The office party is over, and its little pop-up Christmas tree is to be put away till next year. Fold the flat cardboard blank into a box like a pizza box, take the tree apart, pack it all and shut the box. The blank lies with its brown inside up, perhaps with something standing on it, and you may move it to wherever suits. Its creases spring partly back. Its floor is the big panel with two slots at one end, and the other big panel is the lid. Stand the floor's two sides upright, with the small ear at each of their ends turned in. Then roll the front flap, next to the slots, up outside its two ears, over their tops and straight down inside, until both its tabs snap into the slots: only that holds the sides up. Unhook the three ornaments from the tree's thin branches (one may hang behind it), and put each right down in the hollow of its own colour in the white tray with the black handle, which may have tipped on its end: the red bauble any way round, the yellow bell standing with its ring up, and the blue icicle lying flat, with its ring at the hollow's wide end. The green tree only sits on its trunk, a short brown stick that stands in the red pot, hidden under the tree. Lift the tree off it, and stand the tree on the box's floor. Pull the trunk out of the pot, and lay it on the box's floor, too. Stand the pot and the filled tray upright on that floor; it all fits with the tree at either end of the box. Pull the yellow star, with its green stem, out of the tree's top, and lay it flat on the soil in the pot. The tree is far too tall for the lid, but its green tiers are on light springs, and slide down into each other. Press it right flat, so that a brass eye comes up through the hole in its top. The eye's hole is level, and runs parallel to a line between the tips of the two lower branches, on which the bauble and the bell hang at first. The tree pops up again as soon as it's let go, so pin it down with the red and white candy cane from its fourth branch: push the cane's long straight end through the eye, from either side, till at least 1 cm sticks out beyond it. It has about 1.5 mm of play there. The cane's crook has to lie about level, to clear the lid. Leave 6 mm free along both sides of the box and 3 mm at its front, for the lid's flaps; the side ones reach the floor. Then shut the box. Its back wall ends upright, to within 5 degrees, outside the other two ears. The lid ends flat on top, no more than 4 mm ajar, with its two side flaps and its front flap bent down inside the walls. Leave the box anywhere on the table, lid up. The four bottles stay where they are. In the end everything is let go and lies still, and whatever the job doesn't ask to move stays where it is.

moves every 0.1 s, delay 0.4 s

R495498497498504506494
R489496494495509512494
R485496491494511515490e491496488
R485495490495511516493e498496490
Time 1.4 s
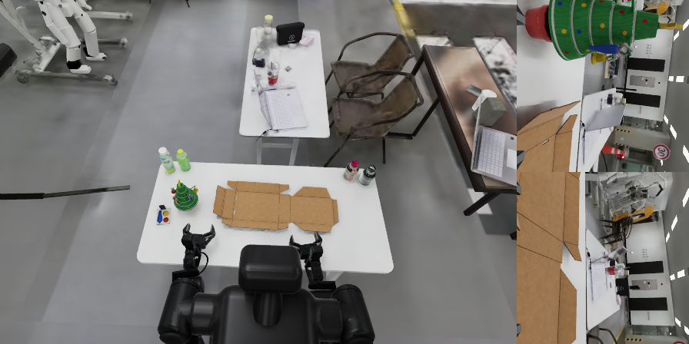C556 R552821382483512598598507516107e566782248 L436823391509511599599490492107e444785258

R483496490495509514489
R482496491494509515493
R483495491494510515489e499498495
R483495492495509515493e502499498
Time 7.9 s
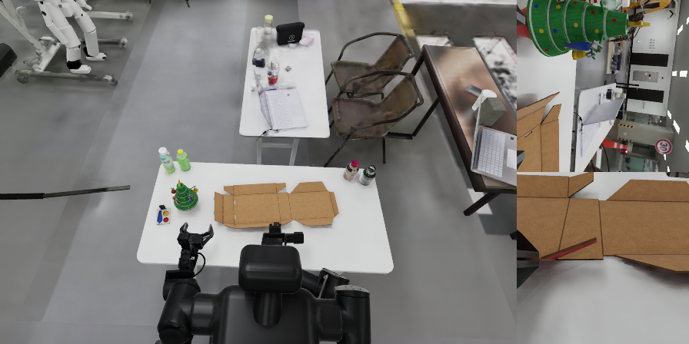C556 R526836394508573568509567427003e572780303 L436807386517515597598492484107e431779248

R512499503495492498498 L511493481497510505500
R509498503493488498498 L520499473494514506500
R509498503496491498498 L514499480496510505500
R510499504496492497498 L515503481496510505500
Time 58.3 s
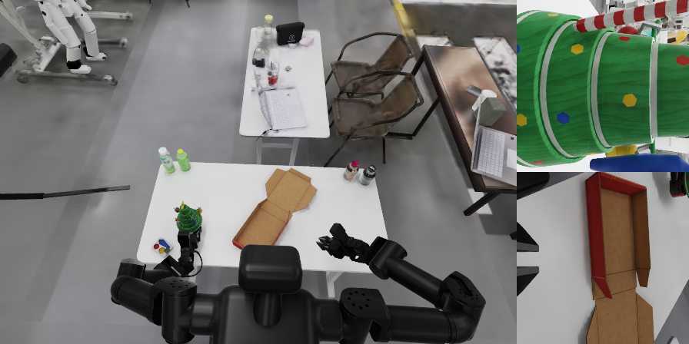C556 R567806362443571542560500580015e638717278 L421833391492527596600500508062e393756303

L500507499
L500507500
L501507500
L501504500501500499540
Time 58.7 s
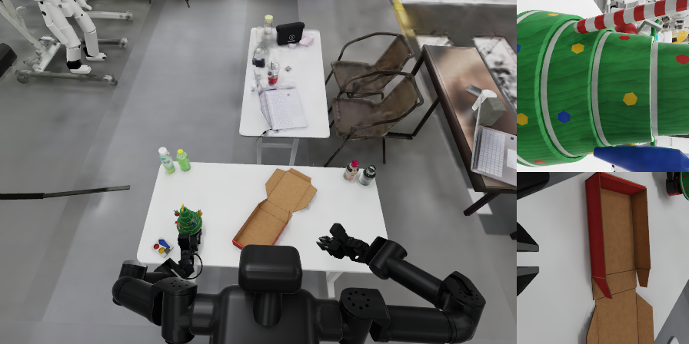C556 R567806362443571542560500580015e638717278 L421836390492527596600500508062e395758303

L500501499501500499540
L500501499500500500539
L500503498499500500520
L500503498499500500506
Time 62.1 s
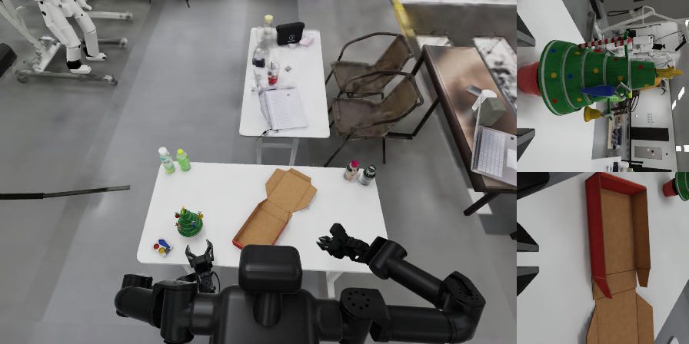C556 R567806362443571542560500580015e638717278 L436821366462512592592503538070e401767289

L492483503503487501490
L498494501502495499500e512505493
Le505501495
hold
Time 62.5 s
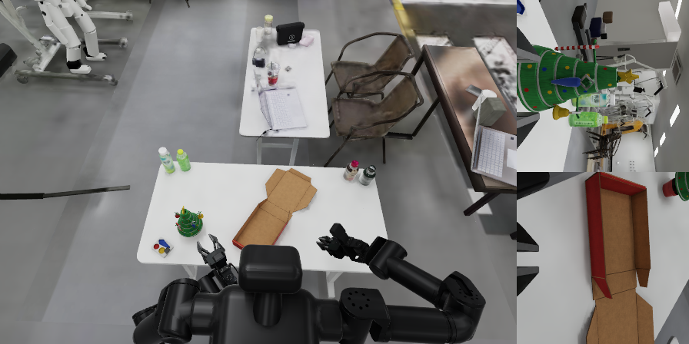C556 R567806362443571542560500580015e638717278 L440810366436501576576501564043e415779271

hold
hold
L493499511500498500500
L487499519500496500500
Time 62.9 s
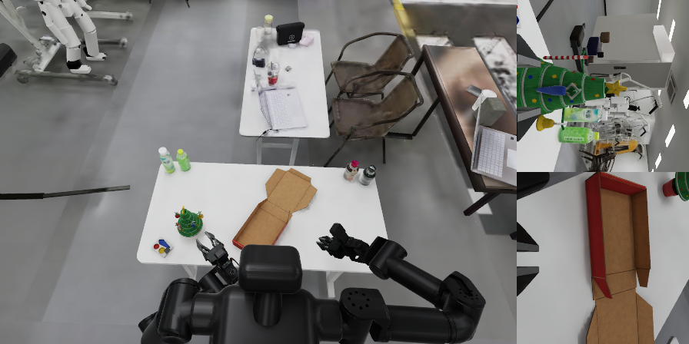C556 R567806362443571542560500580015e638717278 L440808366432501574574500568041e420781269

L488497520501496501500e517507501
L490498516501497500500e520507495
L488502509499497499500
L488501508
L492500508500499500500e514504495
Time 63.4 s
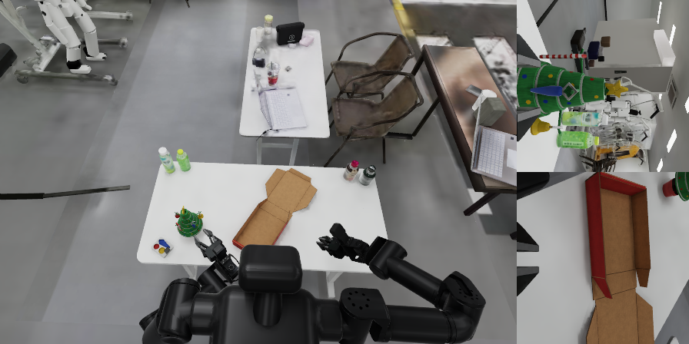C556 R567806362443571542560500580015e638717278 L437807372430499572572500570041e422782270

L494499507e518504492
L494502502
L493501503
L494500504
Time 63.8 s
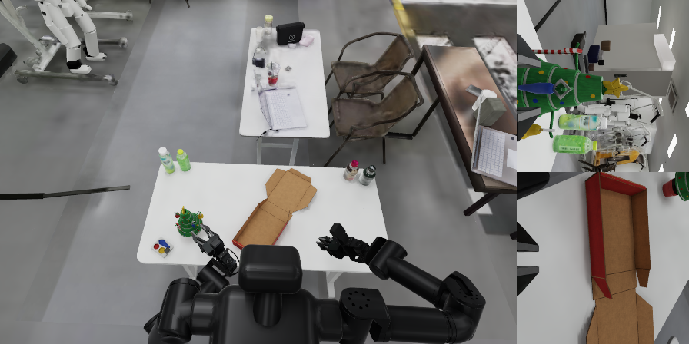C556 R567806362443571542560500580015e638717278 L433807377429500570570500571041e426784269

L494500505e507502499
L495499505e508502498
L497501501500499500465
L499501500500499500465
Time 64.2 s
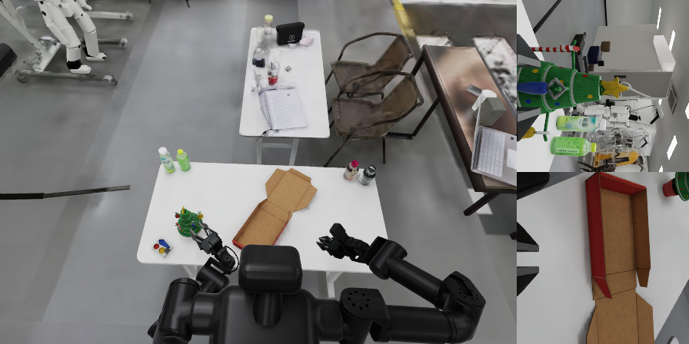C556 R567806362443571542560500580015e638717278 L431808377428501569569499572041e430785268

L500500500500499500477
L500499500500500500494
L500499500500500500494
L500500500500500500494
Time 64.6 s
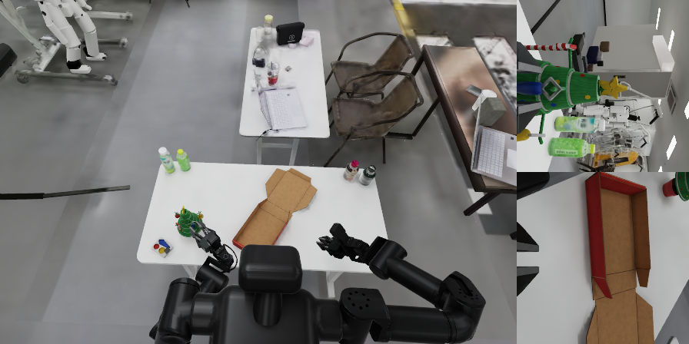C556 R567806362443571542560500580015e638717278 L430808379428501569569500572012e431785268

hold
hold
hold
hold
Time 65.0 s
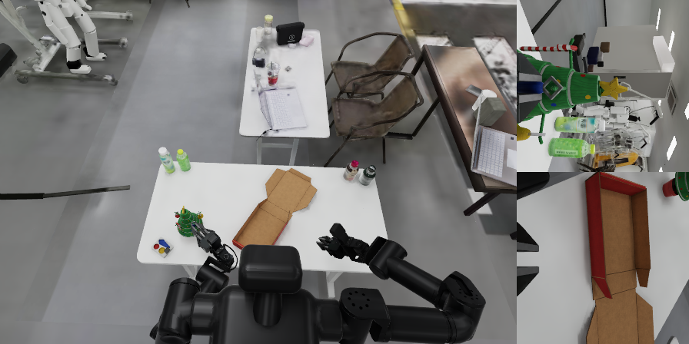C556 R567806362443571542560500580015e638717278 L430808379428501569569500572013e431785267

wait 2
L500497500
L500494500
L502495498
L504498495
L506499494
L508499493
L510498491
L512498489
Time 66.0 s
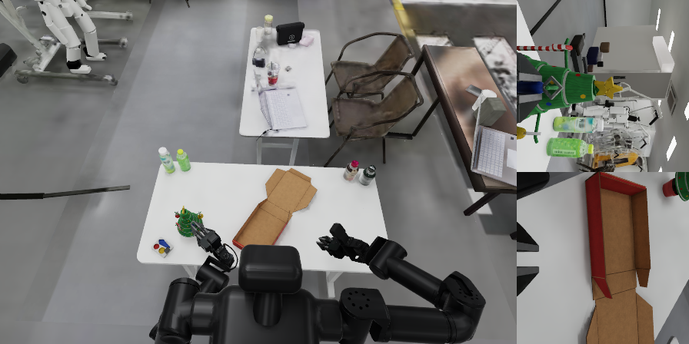C556 R567806362443571542560500580015e638717278 L430806378428500569569500572013e431785267

L513498485496501496490e507498482
L513498481492501492490e506496475
L502501476489501489490
L492503474488502487490
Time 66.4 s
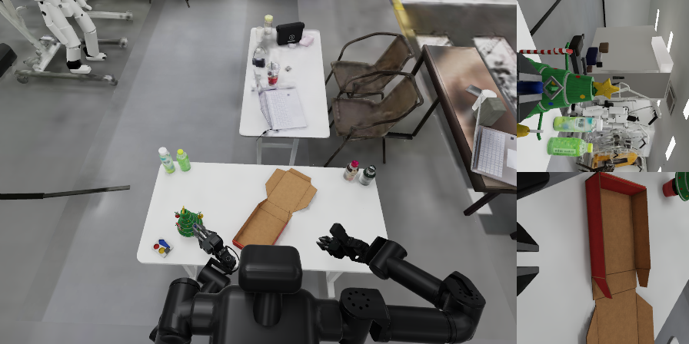C556 R567806362443571542560500580015e638717278 L433805375428500569569500572013e432784263

L485504473488502487490
L484504473487502488490
L480504477487502488490
L477503481488502488490e487484477
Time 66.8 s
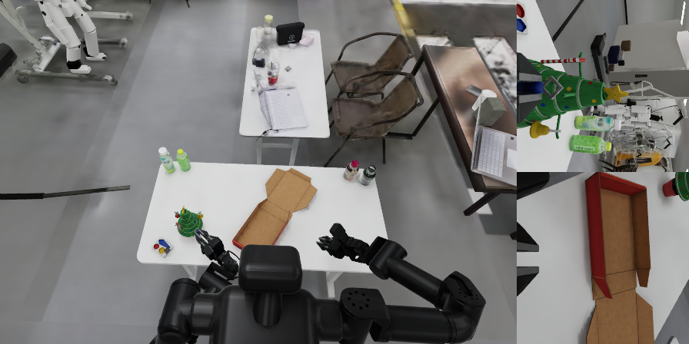C556 R567806362443571542560500580015e638717278 L435806367431521569571500571013e430781255

L473501488488502488490e489488485
L470502493487501488490
L467498500488501489490
L467498503488501489490
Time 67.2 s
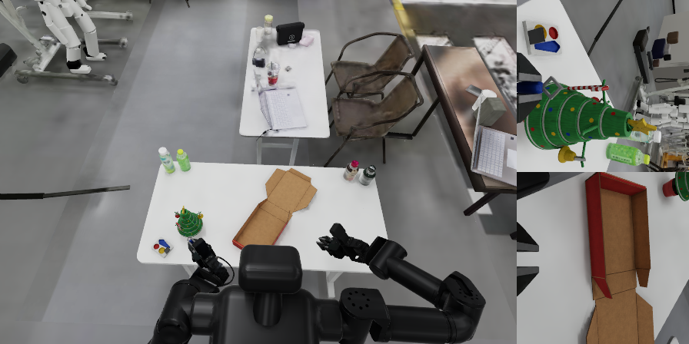C556 R567806362443571542560500580015e638717278 L428809358440547564573501568013e423776246

L466496507489498489490
L464497508490495489490e489507526
L466500509490494489490e488506530
L468502509490494488490
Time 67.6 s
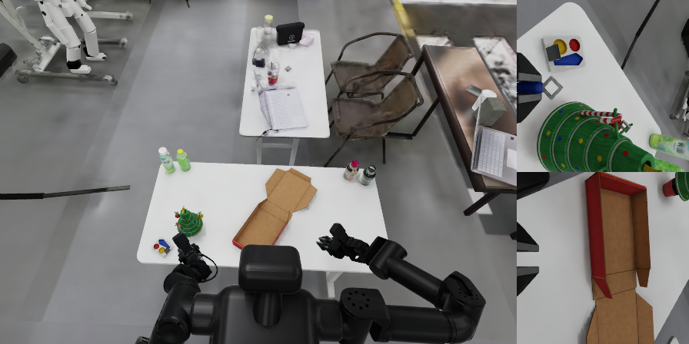C556 R567806362443571542560500580015e638717278 L418812356454571553576500566013e417773246

L470507511489495488490
L472511512489495488490
L477515514489494488490e468484533
L479517514489494488490e465479533
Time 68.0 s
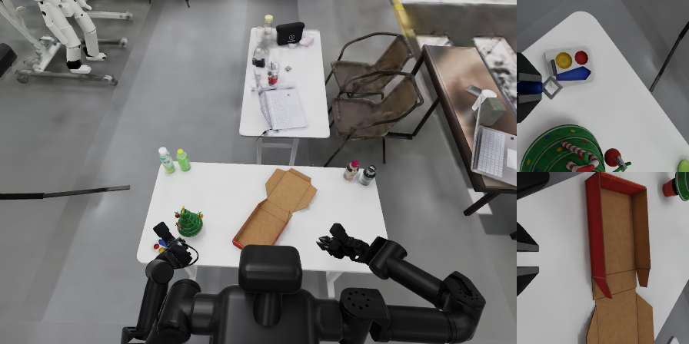C556 R567806362443571542560500580015e638717278 L407813358466587537571498570013e411773257

L481517511488496490490
L485515510490497491490
L489511509493497493490e480481524
L493505506496498496490e480479512
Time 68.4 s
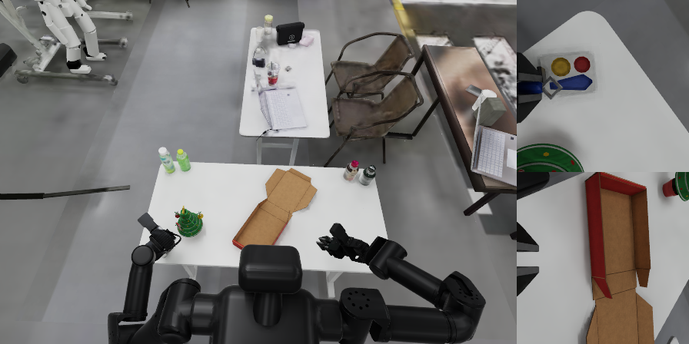C556 R567806362443571542560500580015e638717278 L398819362481596519565498576013e401770270

L492505503496499498490
L495507503497498496490
L495506504497498496490e489485511
L495504504497498497490e486481511
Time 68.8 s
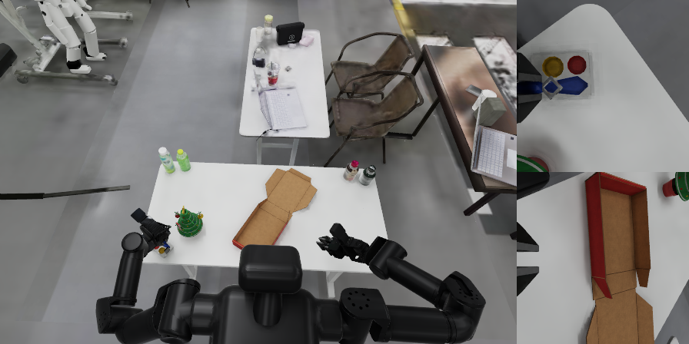C556 R567806362443571542560500580015e638717278 L393824366491599507561500579013e394763279

L493504503497498498490
L496506503497498497490
L496505503498498497490e492487511
L497502503e489483508
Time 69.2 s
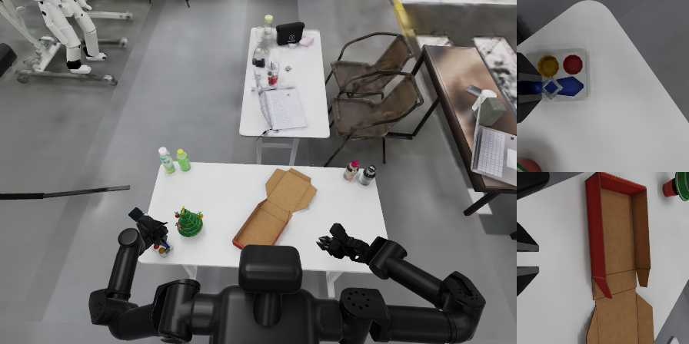C556 R567806362443571542560500580015e638717278 L392826367496600503559500581013e390759284

L495500500
hold
hold
hold
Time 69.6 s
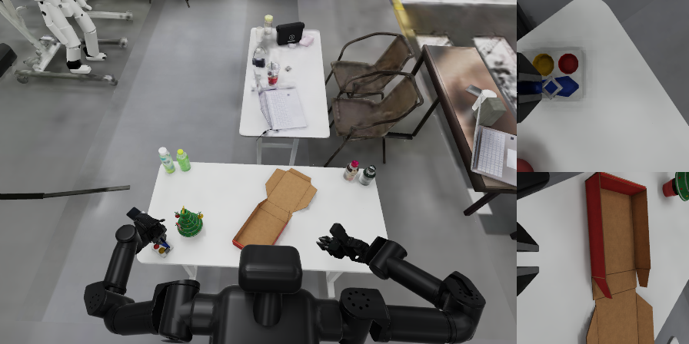C556 R567806362443571542560500580015e638717278 L390828368500600500557500582013e388755287

hold
L502510499
L504517498
L506519497
L505515498499499499490e498497504
L503512499e497494504
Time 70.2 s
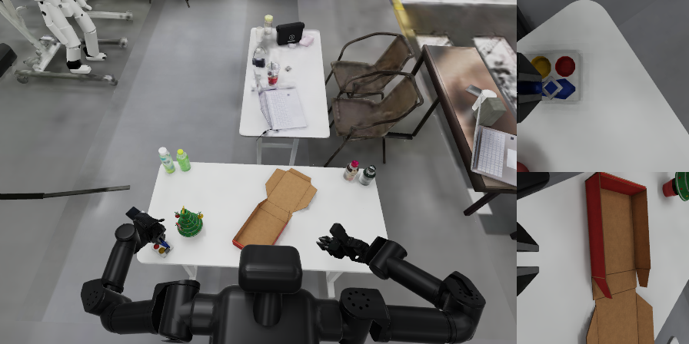C556 R567806362443571542560500580015e638717278 L390829368500600500557500582013e387753288

L499510498
L501509499
L502506499
L502506500
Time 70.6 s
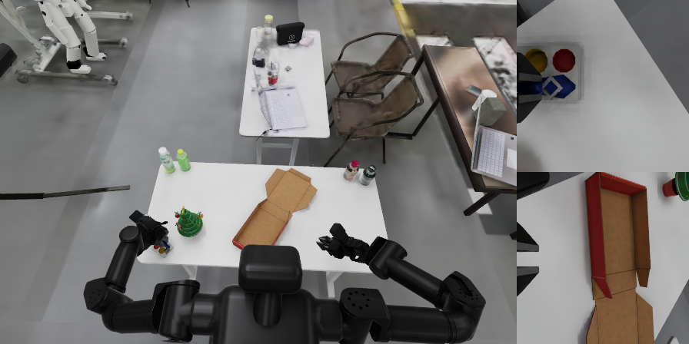C556 R567806362443571542560500580015e638717278 L392836367501600499556500583013e387754289

L501507500
L502508500e499497503
L501506499e497495502
L498502499500500501514
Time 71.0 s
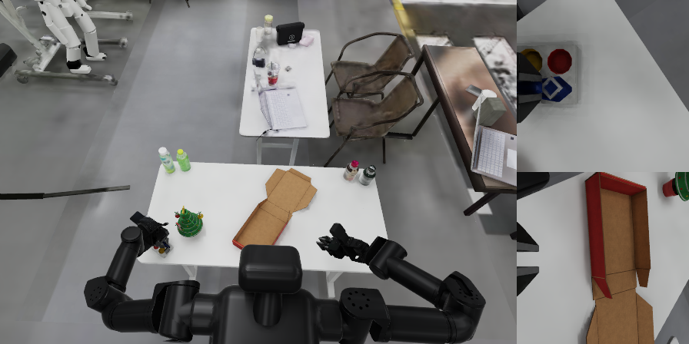C556 R567806362443571542560500580015e638717278 L391838367500600499556501583013e387754289

L499500500500500501510
L500500500500500500508
hold
hold
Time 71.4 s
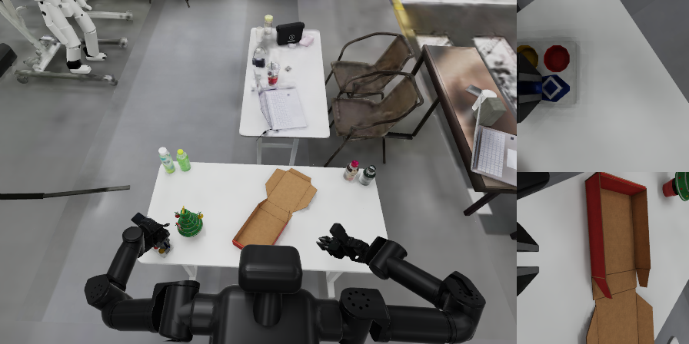C556 R567806362443571542560500580015e638717278 L392840367500600499556500583014e387753290

hold
hold
hold
hold
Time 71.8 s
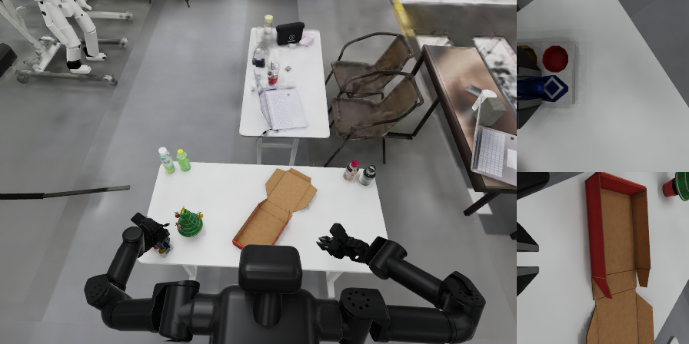C556 R567806362443571542560500580015e638717278 L392840367500600499556500583022e386752290

hold
L500488500
L500477500
L501467499500505501500
L505464496500510501500
L509465495500516501500e484467499
L511468493500519501500e485465502
L512469492500519501500
L514470493500519500500
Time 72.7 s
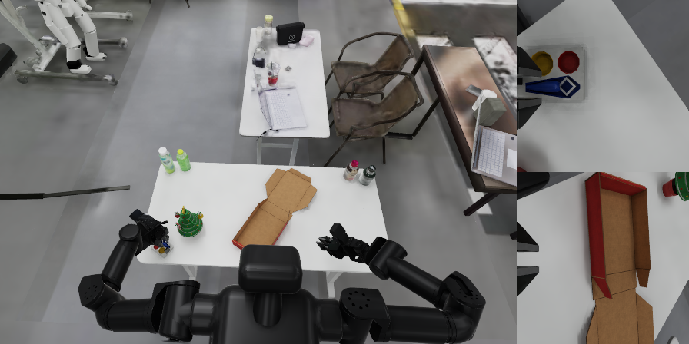C556 R567806362443571542560500580015e638717278 L393829367501600499561500579022e383746289

L516472493500519500506
L518472494501519501506
L522474495501519501506e496482505
L525477495500520500500e498488507
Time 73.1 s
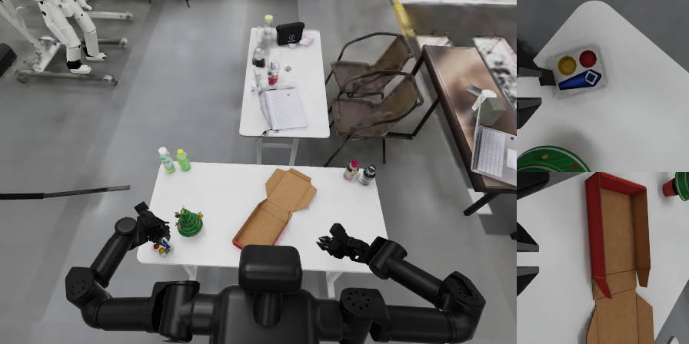C556 R567806362443571542560500580015e638717278 L399816363501600499581500559022e378735289

L529481496500520500500
L531484498501519500500
L536489499501519499500
L536491500501519499500
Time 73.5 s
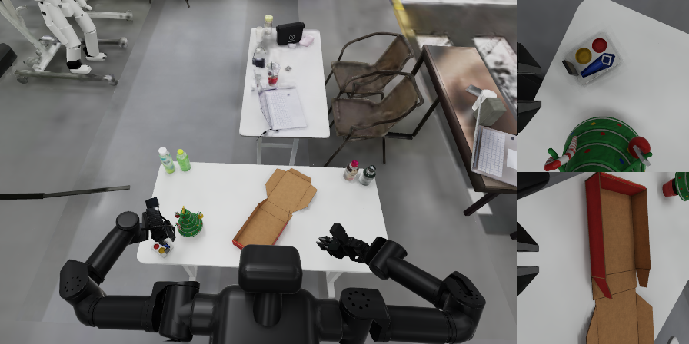C556 R567806362443571542560500580015e638717278 L408806359500600498594501534029e377730291

L537492503501519499505e508509521
L536492506501520499505e509506526
L534490512501520500505
L534490517501519500500
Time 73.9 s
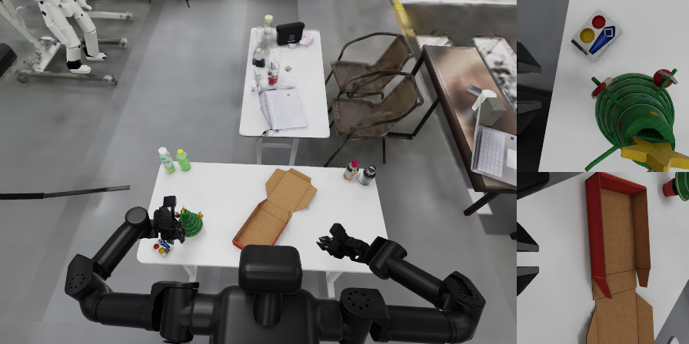C556 R567806362443571542560500580015e638717278 L420801358499600498600501508029e379734296

L532491521501519499500
L527490525502520500500
L525490528502520500500
L524490530501519500500
